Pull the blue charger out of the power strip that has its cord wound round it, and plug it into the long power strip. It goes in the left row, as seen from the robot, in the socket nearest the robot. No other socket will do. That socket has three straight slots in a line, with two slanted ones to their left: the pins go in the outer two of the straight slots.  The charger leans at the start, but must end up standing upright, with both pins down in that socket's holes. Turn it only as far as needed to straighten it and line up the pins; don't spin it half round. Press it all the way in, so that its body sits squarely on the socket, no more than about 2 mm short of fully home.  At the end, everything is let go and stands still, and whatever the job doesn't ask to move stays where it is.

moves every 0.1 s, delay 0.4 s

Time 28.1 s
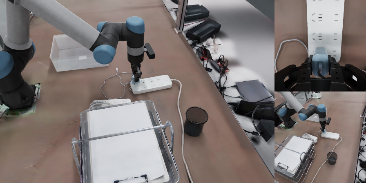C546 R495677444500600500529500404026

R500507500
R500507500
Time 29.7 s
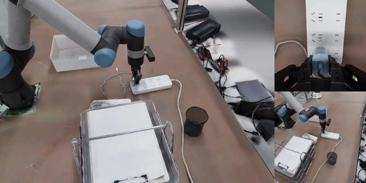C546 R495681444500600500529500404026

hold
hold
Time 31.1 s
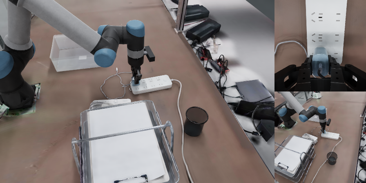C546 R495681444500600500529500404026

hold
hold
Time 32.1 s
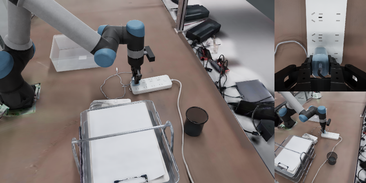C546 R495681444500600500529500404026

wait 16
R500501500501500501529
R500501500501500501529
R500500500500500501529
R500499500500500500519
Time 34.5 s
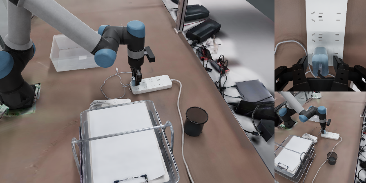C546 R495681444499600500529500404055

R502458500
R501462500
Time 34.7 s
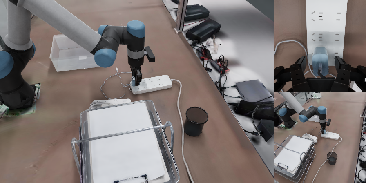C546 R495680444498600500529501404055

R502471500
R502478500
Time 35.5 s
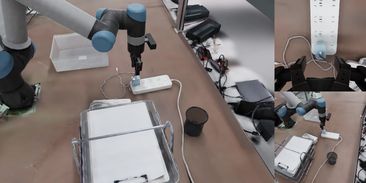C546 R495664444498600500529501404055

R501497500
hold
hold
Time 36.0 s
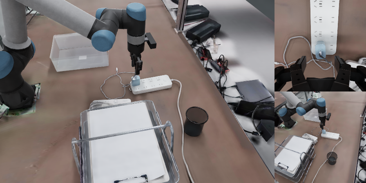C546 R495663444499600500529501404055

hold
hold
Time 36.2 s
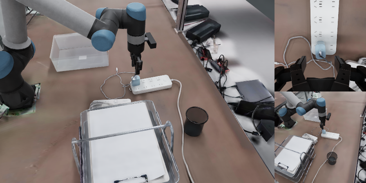C546 R495663444499600500529501404055

hold
hold
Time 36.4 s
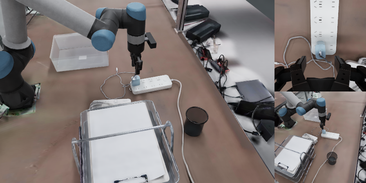C546 R495662444499600500529501404055

hold
hold
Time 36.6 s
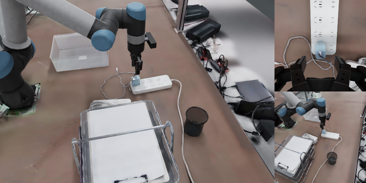C546 R495662444499600500529501404055

hold
hold
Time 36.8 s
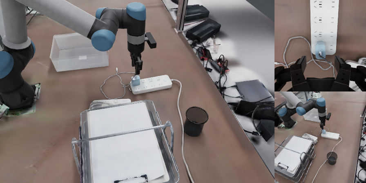C546 R495662444499600500529501404055

hold
hold
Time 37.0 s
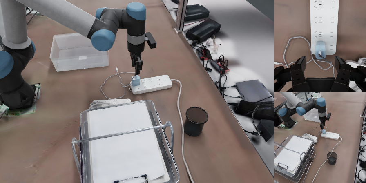C546 R495662444499600500529501404055

hold
hold
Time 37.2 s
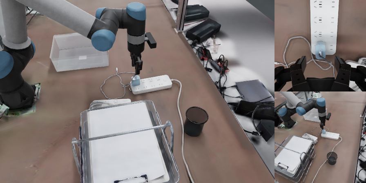C546 R495662444499600500529501404055

done
